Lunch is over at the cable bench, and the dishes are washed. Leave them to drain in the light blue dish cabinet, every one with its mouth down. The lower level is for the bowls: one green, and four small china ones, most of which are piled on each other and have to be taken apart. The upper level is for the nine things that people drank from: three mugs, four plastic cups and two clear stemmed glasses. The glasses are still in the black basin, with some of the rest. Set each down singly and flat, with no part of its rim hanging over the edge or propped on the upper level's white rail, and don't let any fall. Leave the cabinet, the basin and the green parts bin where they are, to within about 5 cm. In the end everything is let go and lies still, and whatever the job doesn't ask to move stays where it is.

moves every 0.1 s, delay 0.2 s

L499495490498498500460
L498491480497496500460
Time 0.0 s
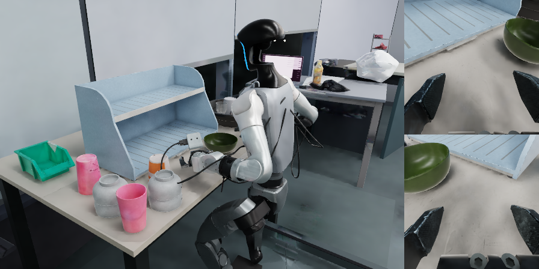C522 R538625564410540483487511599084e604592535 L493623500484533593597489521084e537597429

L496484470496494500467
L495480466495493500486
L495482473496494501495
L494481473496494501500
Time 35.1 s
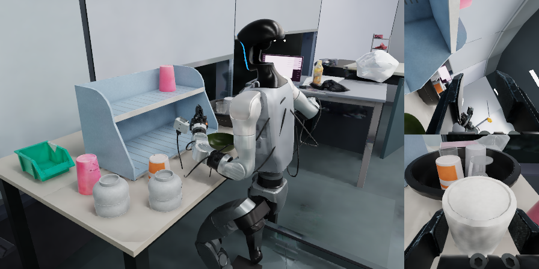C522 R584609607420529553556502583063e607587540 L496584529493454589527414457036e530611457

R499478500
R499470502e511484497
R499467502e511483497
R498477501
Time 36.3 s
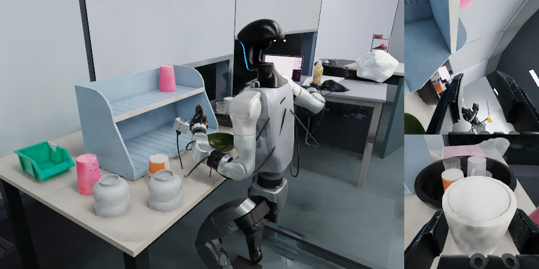C522 R584598607420530552556503583063e610581538 L496584529493454589527414457036e529611457

hold
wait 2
R497493490500498503490
R494485480500496505490
R489475467500494508490
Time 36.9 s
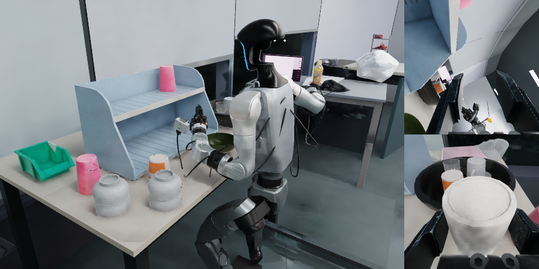C522 R584598606420529552556503583063e611581536 L496584529493454589527414457036e529611457

R485469460499492510490
R472463461500491513490
R460459465502491514490
R457465475502493512490
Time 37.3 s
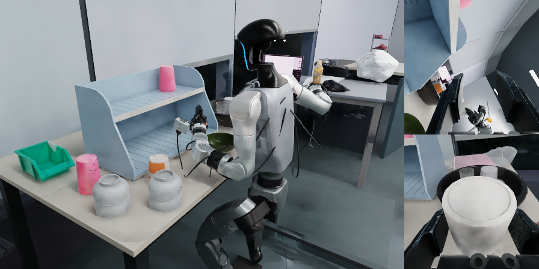C522 R581590596415523547550509586063e614580529 L496584529493454589527414457036e529611457

R460472482502495509490
R464477488501496508490
R476485492500498506490
R475486495500498506490
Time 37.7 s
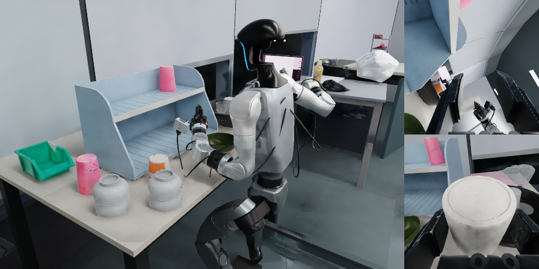C522 R567578587409510540541512591063e614580525 L496584529493454589527414457036e529611457

R470485497501499506490
R463482496502498507490
R474488496501498505490
R473489496500498505490
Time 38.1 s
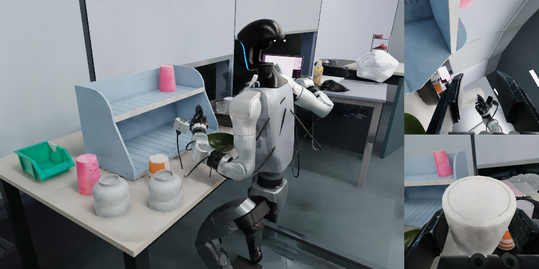C522 R556572585407502538538514592063e614581527 L496584529493454589527414457036e529611457

R470488497500499505490
R463485495500498506490
R474491496500499504490
R473491496499499503490
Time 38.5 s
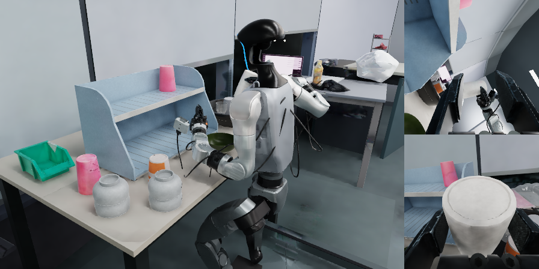C522 R544565583406495535534514593063e611582533 L496584529493454589527414457036e529611457

R469490495500499503490
R462486493500498504490
R474492495499499503490
R474492495
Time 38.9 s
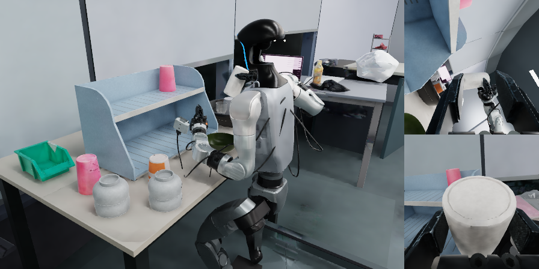C522 R535561582406492533532513594063e609583539 L496584529493454589527414457036e529611457

R471490494499500503490
R463486490500499504490
R474492495
R474493494
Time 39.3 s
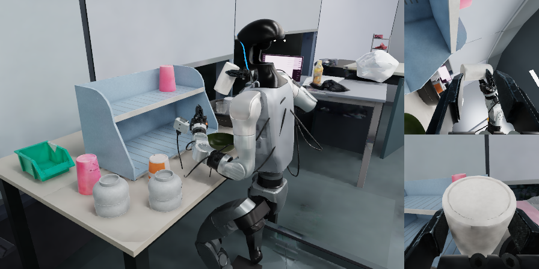C522 R522556578406489532530513594063e604581549 L496584529493454589527414457036e529611457

R471491493
R464487488
R464490489
R464492490498502500490
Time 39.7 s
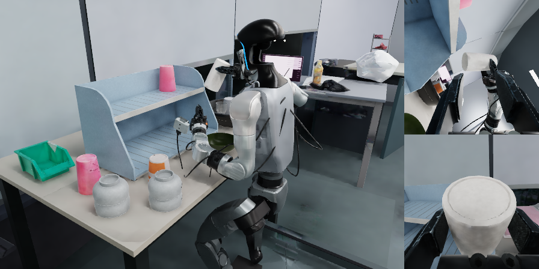C522 R512552574406488531530512595063e596577558 L496584529493454589527414457036e529611457

R476497496498502499490
R479500498497503498490
R478497499497503499490
R473493495499502499490
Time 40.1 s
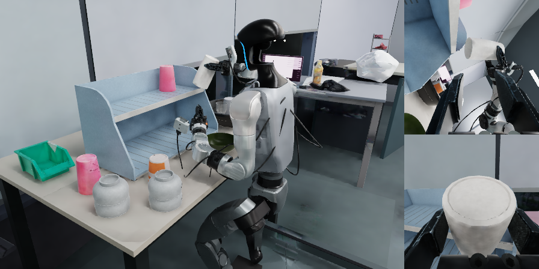C522 R502549569406489531530512595063e588571565 L496584529493454589527414457036e529611457

R473498498498503498490
R470501498498504496490
R468501497498504496490
R463502497499504493490
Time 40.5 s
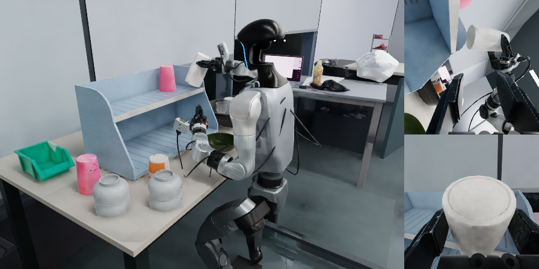C522 R492545565406489532530513594063e575566570 L496584529493454589527414457036e529611457

R460503498499505492490
R464501500500505493490
R464503502500505492490
R462500504501506493490
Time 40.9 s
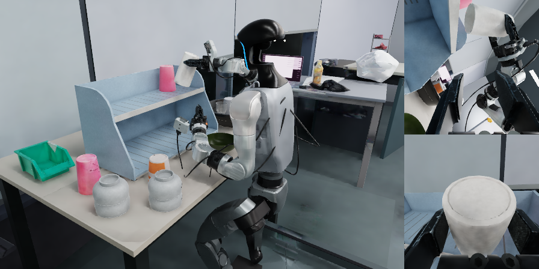C522 R481546562406496534533514593063e560565570 L496584529493454589527414457036e529611457

R460497503502506493490
R460499506502507492490
R460500507502507491490
R462501508501507491490
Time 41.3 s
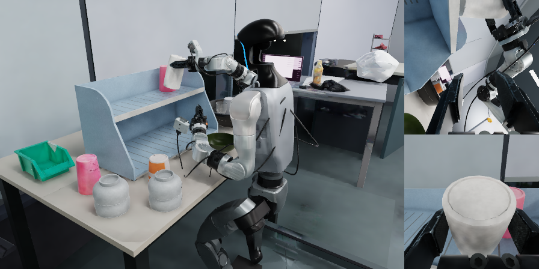C522 R468548562407507537538511592063e546562567 L496584529493454589527414457036e529611457

R465500508502506491490
R469499507502506492490
R472497506502505493490
R474496505503505494490
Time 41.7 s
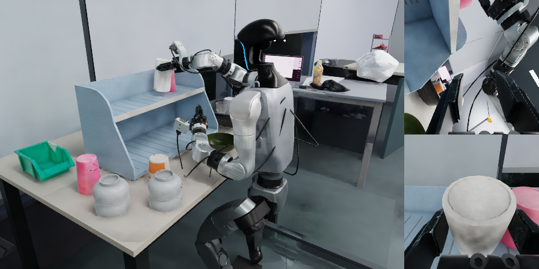C522 R455552564412521543545508589063e535557560 L496584529493454589527414457036e529611457

R478494505503505495490
R486492504504503497490
R490493504504503499490
R491492501505502500490
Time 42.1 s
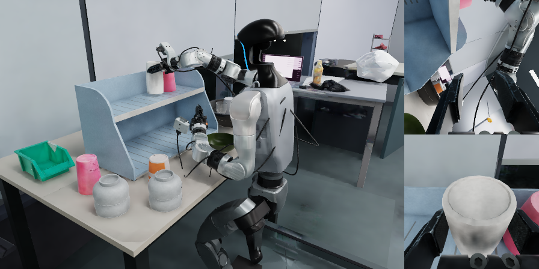C522 R446555565416530546549506587063e528552552 L496584529493454589527414457036e529611457

R490490497505501500490
R494490498506500501490
R497493498506500501490
R498495497506500501490
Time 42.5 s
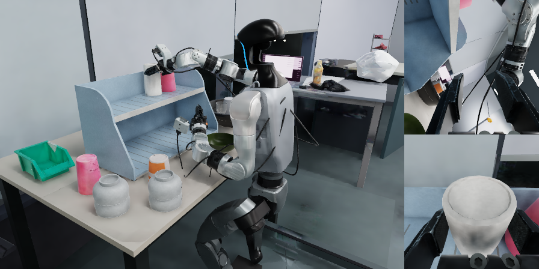C522 R443557566418532548552505585063e525550548 L496584529493454589527414457036e529611457

R499498497505500501490
R499499497505499500490
R499498495505499499490
R499499496504499498490
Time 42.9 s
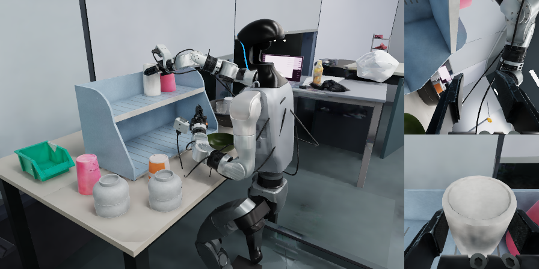C522 R443557566418530548552506585063e525551548 L496584529493454589527414457036e529611457

R499499496504500498490
R499498496504499498490
R499498496504499498490
R499498496504499498490
R499498496504499499490
R499498497
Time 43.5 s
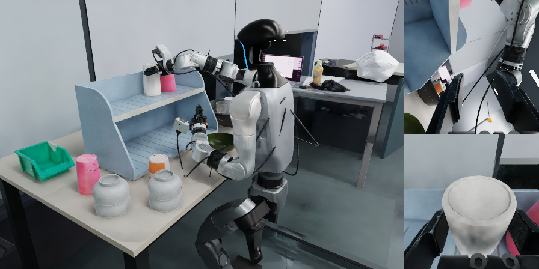C522 R443557566418529548552504585063e525551548 L496584529493454589527414457036e529611457

R499498498
R500498499
hold
hold
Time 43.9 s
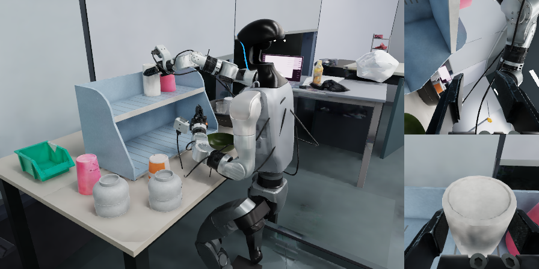C522 R443557566418529549551502586063e525551547 L496584529493454589527414457036e529611457

hold
hold
R500499500499500500522
R500499501499501500522
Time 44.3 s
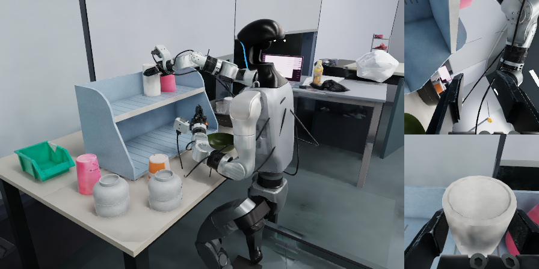C522 R443557565417529549551501586063e525551547 L496584529493454589527414457036e529611457

R499497501499501501515
R499495500
R499494499
R499494499
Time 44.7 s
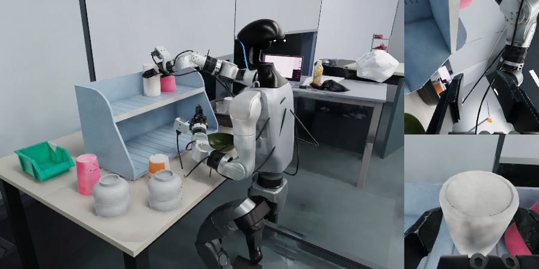C522 R443558566419531549552500586083e525551547 L496584529493454589527414457036e529611457

R499495499
R505494496 L494502489496498504538
R510493494 L488503479492496507538
R513491490 L483503469489494509523
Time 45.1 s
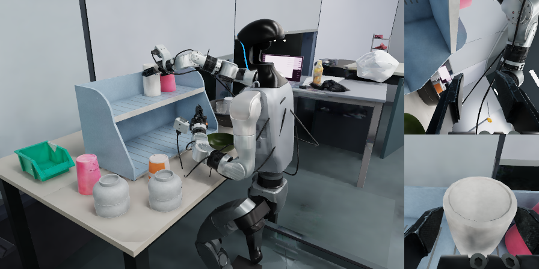C522 R443556566418529549552501586083e525551547 L496584528493455589527413458044e529610456

R514492489 L480502465488493509505
R512495492 L483501470490494507500
R513494491 L482501469491493508500
R515493491 L480502466490493509500
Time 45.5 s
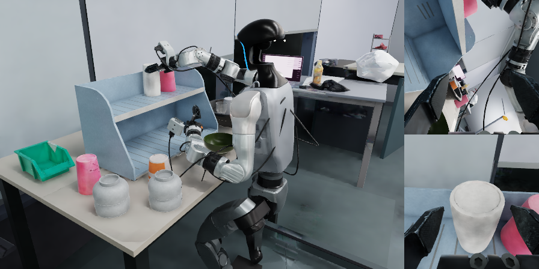C522 R448552563418528549552501586083e527551551 L490586517491468594540412474074e526608446

R514493492 L481502469490493508500
R512495493 L481501468490493508500
R510496495 L479502465489493509500
R509497496 L480501467490494509500e495488485
